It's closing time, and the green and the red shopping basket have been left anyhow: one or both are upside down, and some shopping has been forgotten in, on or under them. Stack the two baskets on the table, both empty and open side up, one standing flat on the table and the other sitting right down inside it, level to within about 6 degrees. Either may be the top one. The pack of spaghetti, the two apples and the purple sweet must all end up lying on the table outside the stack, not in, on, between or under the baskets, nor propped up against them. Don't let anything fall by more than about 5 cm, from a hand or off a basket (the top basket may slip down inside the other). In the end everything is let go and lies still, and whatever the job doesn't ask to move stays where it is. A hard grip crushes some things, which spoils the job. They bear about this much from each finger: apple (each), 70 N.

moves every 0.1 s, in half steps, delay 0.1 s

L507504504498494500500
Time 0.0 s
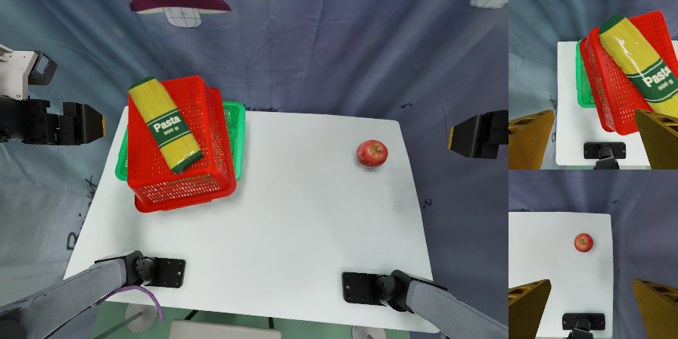C570 R595581294502589545600501494093 L417579305503589546600501493093

L516508508496488499500
L539518517494470499500
L556526525492454502500
L576532533497438503500
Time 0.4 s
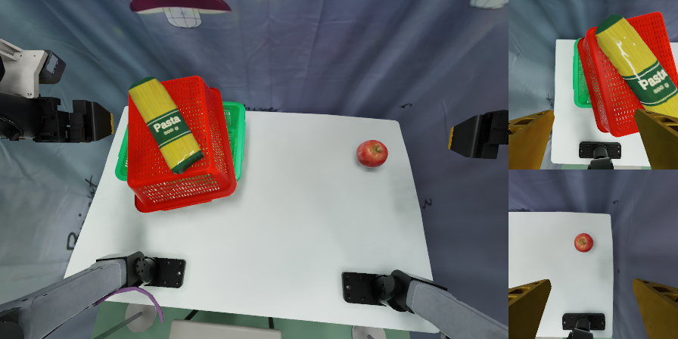C570 R595581294502589545600501494093 L421580306501589545600500498093

L581532536503422505500
L588528530516416506500
L591522525527412508500
L572512517533422508500
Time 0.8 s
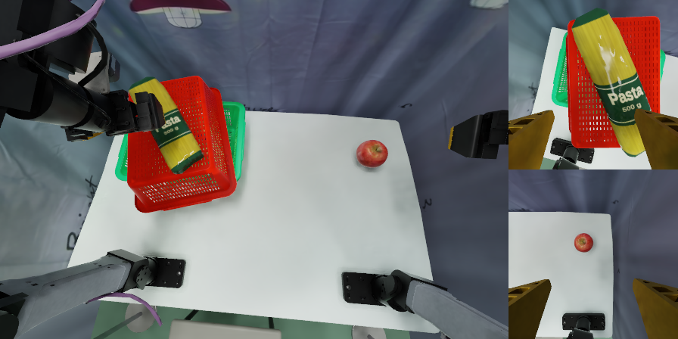C570 R595581294502589545600501494093 L440586310488590542598502522093

L555506513533432508500
L521496511528450505500
L500488510522464505500
L487482507516476504500
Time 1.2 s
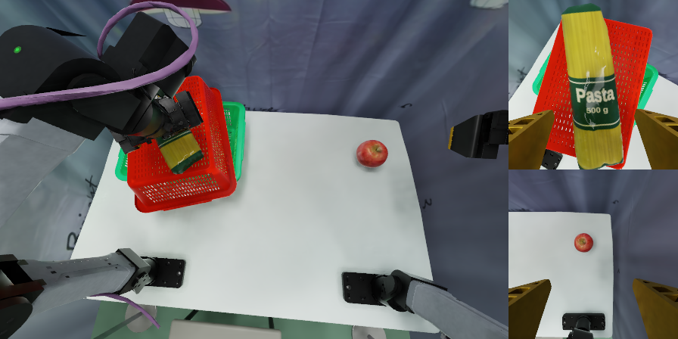C570 R595581294502589545600501494093 L452590311475585546589501546093

L487484505510486506500
L492486502506492507500
L492488502504496507500
L494490501504496507500
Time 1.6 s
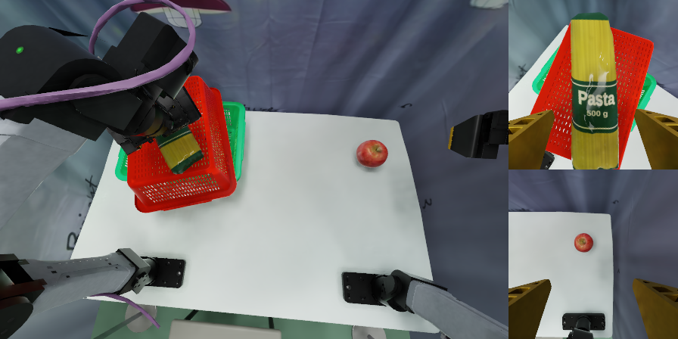C570 R595581294502589545600501494093 L451588312472583548585498552093

L494494499501498506500
L495496497
L495498495
L497500497
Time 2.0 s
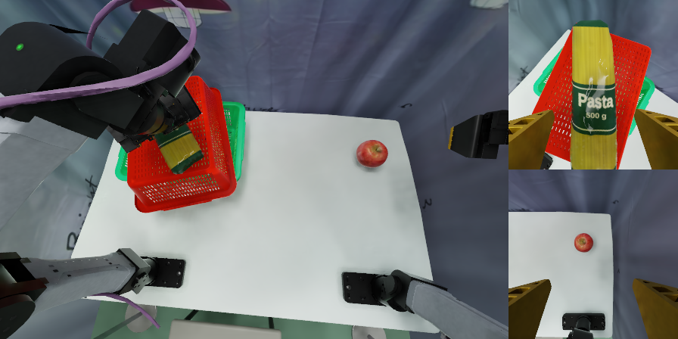C570 R595581294502589545600501494093 L451587312471582549584498554093

hold
hold
hold
hold
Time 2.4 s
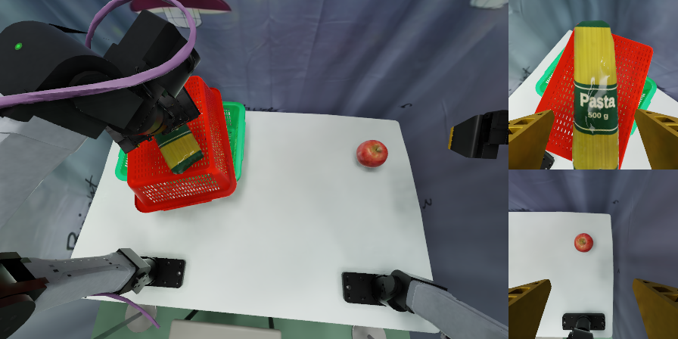C570 R595581294502589545600501494093 L450587312470582549584499554093

L499510504
L496518509
L491540523
L481562533
L477570541
L478564546
L491546539505504495500
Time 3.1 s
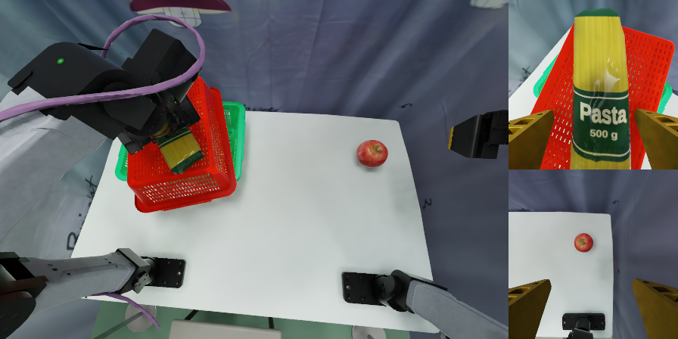C570 R595581294502589545600501494093 L447596315466582546583504555093

L495536532505504495500
L499522521504504493500
L499518515502504493500
L500514510501504496500
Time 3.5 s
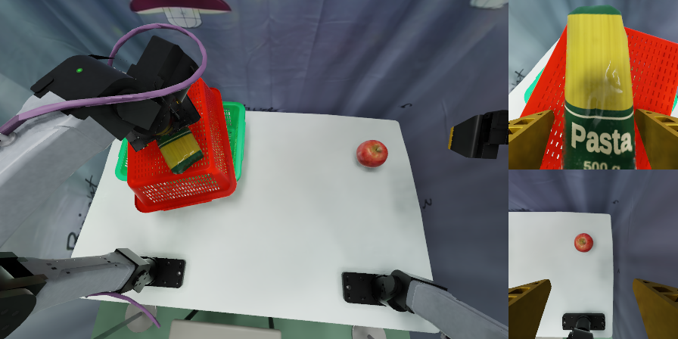C570 R595581294502589545600501494093 L446600319467581548583502555093

L501512506499504496500
L501512504499504496460
L500512502499504496460
L498512500499502496460
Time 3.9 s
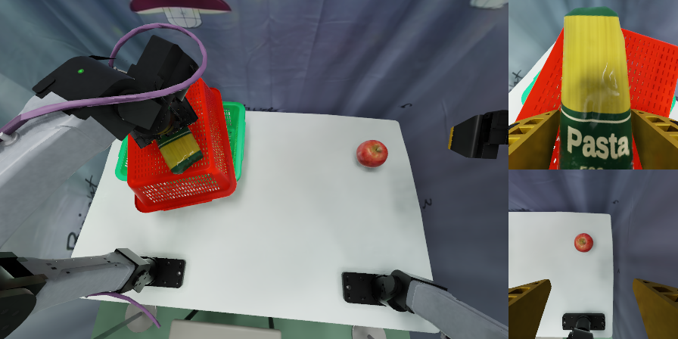C570 R595581294502589545600501494093 L446600320467581548584501555076

L498510500499502496460
L500510500497502497460
L500510500498502499460
L500502500
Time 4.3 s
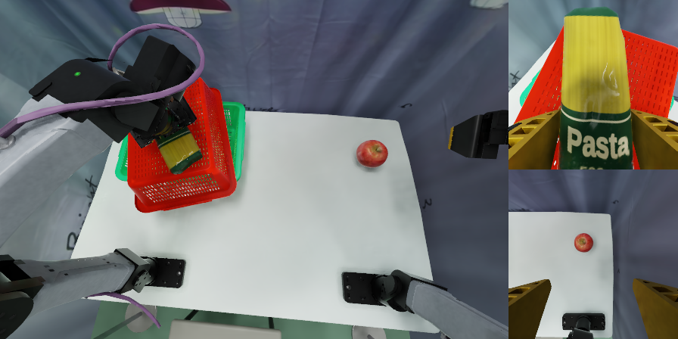C570 R595581294502589545600501494093 L446600320469581549584500554074

L500492500
L500466500
L502440500
L501428498
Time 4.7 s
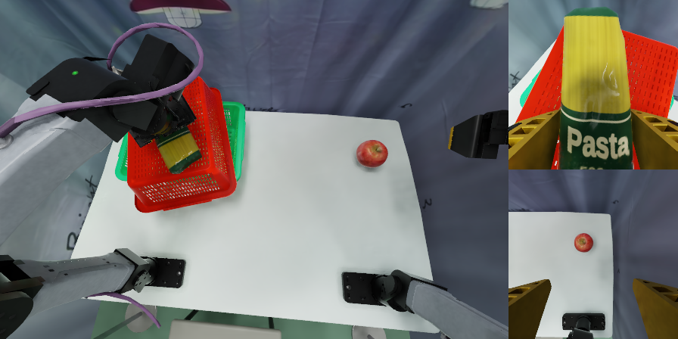C570 R595581294502589545600501494093 L446600320469582549585501553074

L500418498
L496428499508498500490
L492440502509496502490
L493454504509496504490
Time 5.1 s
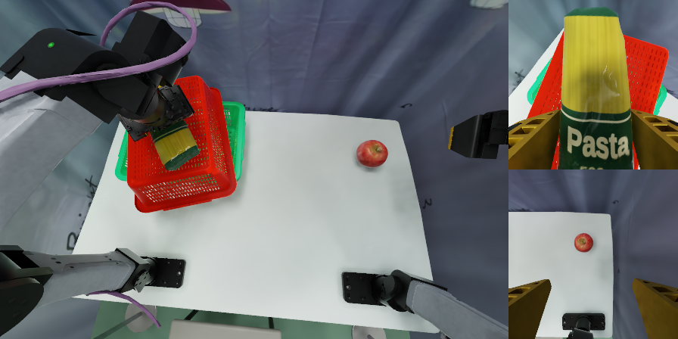C570 R595581294502589545600501494093 L447595319471585545585501552074

L493458506511496503490
L494456510515496502490
L496454509516496500490
L496456509516496500490
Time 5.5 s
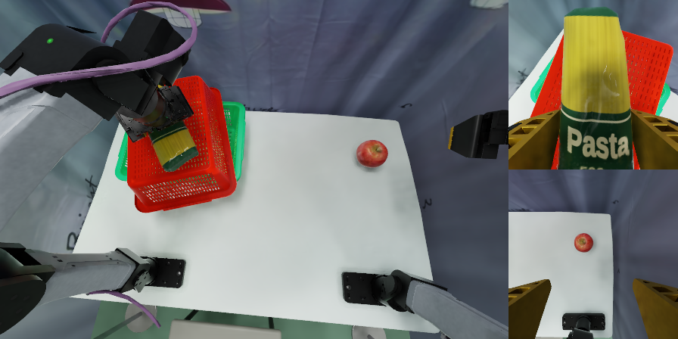C570 R595581294502589545600501494093 L446594319471585543585503552074

L494464508513496501490
L491476506511496503490
L492484502507496502490
L496492499
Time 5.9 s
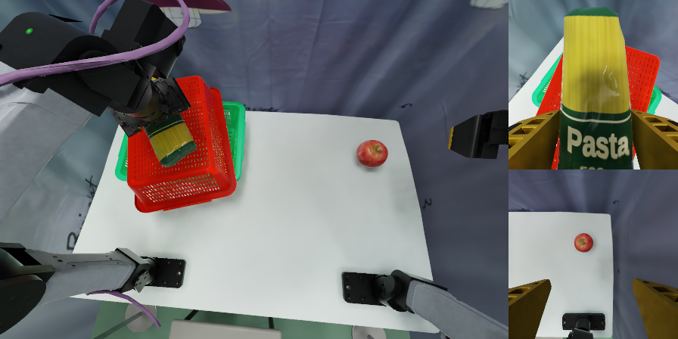C570 R595581294502589545600501494093 L446590320470583547585501553074

L498494499
L500494500
L500494500
L502494500
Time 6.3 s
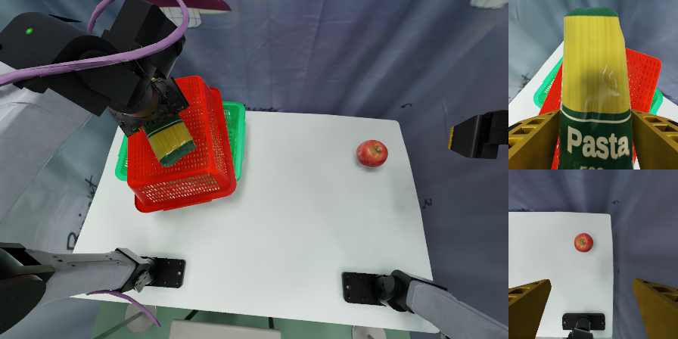C570 R595581294502589545600501494093 L445590320468582547584502554074

L502496500
L502496500
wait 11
L514496507503504497490
L528494512507506494490
L566486527517512486490
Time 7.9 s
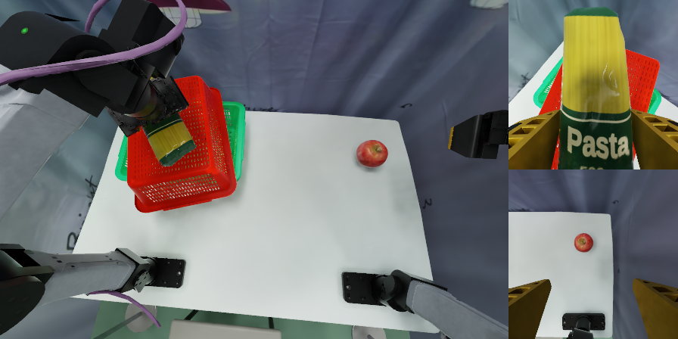C570 R595581294502589545600501494093 L446589320469582548584500554074

L601480541524518480490
L637480553530522472490
L661486559531526468490
L674512556526528471490
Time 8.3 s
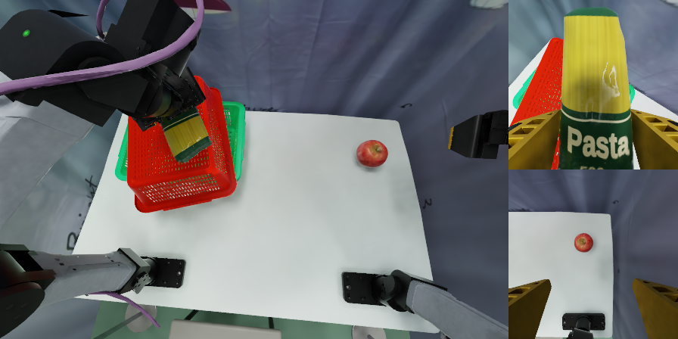C570 R595581294502589545600501494093 L459584322481578560589487544074

L682536552519528475490
L681562540510528481490
L674576529506528484490
L660594514502526489490
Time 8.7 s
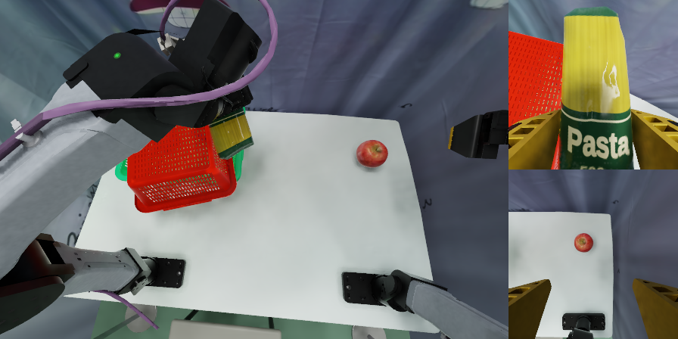C570 R595581294502589545600501494093 L483587325497574568593478529074

L651608502497526495490
L633634488492524502490
L620658477488522509490
L598674464483520516490
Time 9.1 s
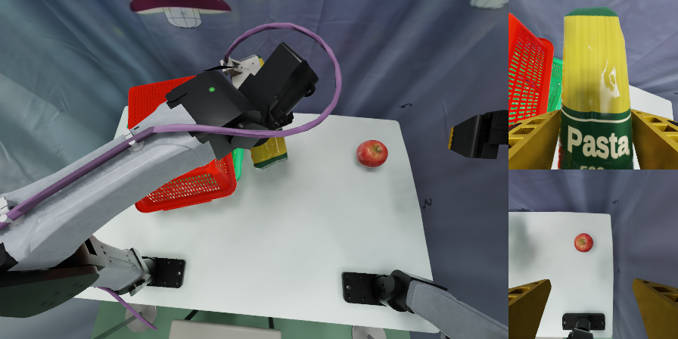C570 R595581294502589545600501494093 L503599323506574567596478516074

L582682457482518521490
L559682455483514525490
L540682455486512526490
L521674466489508523490
